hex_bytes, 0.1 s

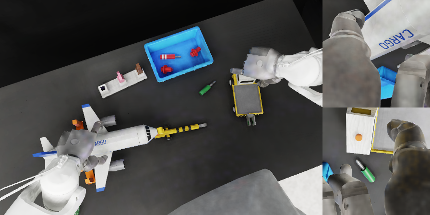R 275 903 292, 12 97 19, 86 -1 -51, 65, tips -52 -61 199, -47 -138 198, -19 -80 96, 0 -82 92, 20 -87 81. L -180 882 75, 13 99 2, -21 0 98, 73, tips -53 61 200, -52 145 199, -17 78 100, 1 80 93, 21 83 84. Camera 998, 0 98 20, 100 0 0

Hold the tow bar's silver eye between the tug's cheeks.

8147F87FC83B80473B47280080080080080080080080080080080080080080080080080080080080080036E800800800800800800800800800800800800800800800
